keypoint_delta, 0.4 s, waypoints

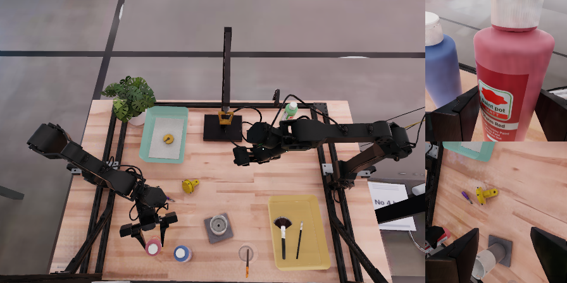R 89 793 303, -58 82 1, 78 54 32, 49. L -201 903 52, 19 46 -87, -95 -13 -28, 48. Camera 1025, -1 90 43, 100 1 0

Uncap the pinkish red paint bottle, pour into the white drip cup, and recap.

R500500500497497499504502502 L452535480418462512397448452
